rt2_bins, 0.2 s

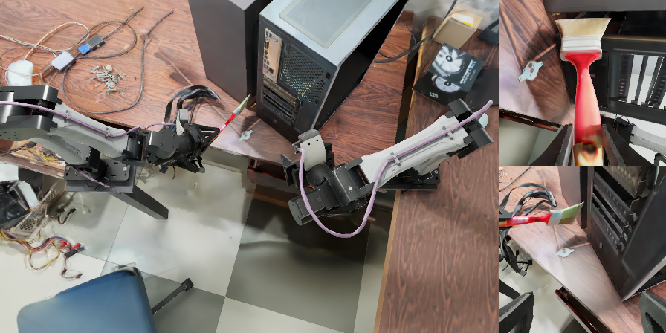R -5 -117 222, 77 39 -51, 45 -89 0, 74. L 85 106 124, 50 -78 -37, 20 -31 93, 19. Camera -287 -6 979, 30 1 -95, 1 -100 -1

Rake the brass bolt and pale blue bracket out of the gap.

0 128 128 128 128 128 128 41 136 114 120 128 126 134 255
